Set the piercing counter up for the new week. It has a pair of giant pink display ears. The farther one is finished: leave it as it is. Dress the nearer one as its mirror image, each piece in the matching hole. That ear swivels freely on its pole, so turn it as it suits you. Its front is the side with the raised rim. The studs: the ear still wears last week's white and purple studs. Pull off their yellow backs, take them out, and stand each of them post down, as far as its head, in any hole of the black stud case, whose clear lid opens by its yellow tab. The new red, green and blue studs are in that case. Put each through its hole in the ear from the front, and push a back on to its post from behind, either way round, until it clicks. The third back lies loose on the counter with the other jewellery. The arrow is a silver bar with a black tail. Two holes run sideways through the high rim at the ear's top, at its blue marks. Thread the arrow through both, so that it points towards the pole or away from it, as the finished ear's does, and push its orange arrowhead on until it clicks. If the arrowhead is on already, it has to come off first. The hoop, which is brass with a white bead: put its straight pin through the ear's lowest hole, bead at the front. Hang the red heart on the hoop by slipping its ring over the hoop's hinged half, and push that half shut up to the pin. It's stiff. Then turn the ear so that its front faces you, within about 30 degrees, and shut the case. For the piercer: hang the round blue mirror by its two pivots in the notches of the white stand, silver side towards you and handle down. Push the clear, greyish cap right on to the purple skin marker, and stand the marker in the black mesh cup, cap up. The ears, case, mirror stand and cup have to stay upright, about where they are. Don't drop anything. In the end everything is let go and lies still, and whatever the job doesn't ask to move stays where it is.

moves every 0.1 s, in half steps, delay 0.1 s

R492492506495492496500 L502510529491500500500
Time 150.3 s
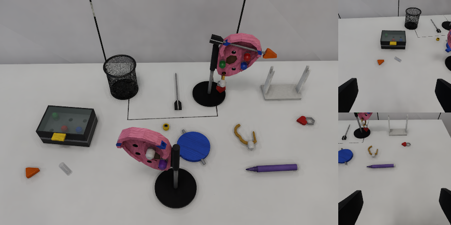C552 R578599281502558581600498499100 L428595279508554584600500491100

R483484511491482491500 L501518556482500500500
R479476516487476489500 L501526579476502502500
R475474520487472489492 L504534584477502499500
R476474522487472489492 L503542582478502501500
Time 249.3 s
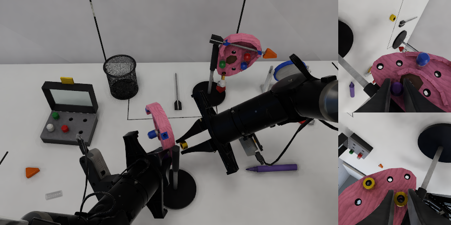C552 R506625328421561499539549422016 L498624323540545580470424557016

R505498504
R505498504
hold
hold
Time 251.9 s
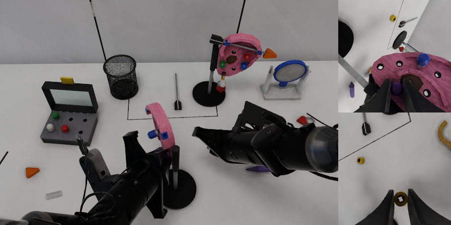C552 R527642340474581553590541482016 L498624323540545580470424557015

R553494501526494455490
R553494501524496456490
R533506503524494456490
R514520506523494454490
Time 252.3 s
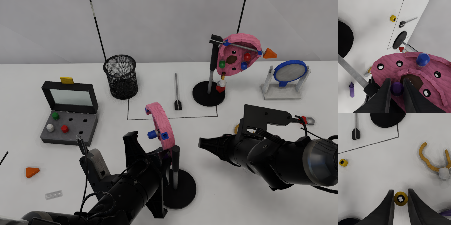C552 R534641340490577563598520491016 L498624323540545580470424557015

R495536503518496466490
R486540503513498477490
R481532508510500490490
R482524509511500494490
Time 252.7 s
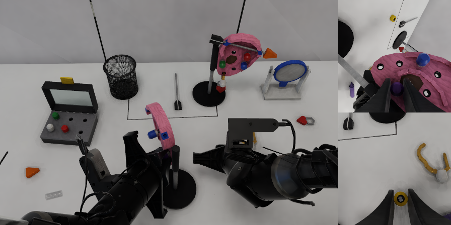C552 R533648340501574568600503496016 L498624323540545580470424557015

R486516508509500495490
R492512506508500498490
R497510506508502498490
R498510505506502499490
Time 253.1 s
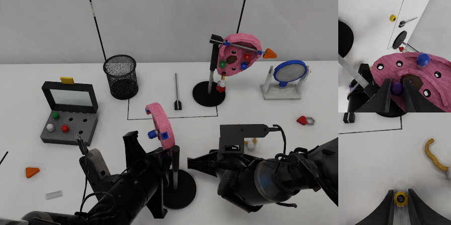C552 R531652340502573569600501497016 L498624323540545580470424557015

R500510504506502499490
R500510504506500499490
R501508506506502499490
R501502506506502499490
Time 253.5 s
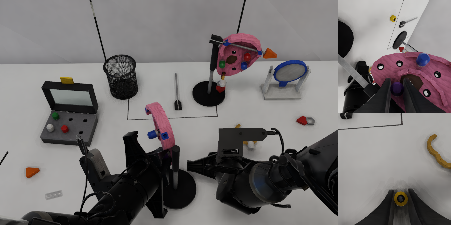C552 R531655340502572569600501497016 L498624323540545580470424557015

hold
hold
hold
hold
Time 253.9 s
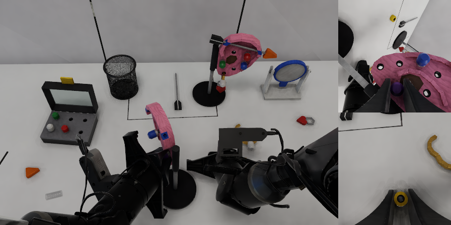C552 R531655341502572570600501496016 L498624323540545580470424557015

hold
hold
hold
hold
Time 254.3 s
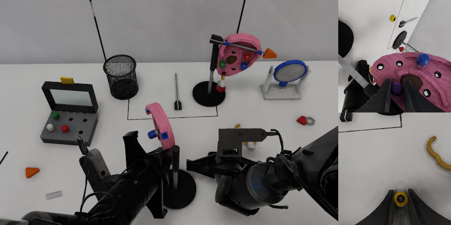C552 R531655341503571571600501496016 L498624323540545580470424557015

hold
R502500499500500500514
R502500499500500500513
R502500499500500500510
hold
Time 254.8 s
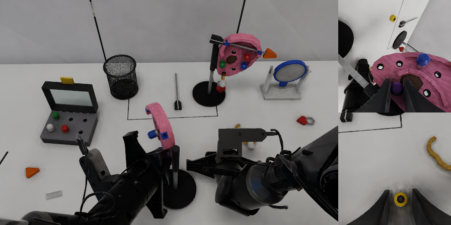C552 R531655341503570571600501496027 L498624323540545580470424557015

hold
hold
hold
hold
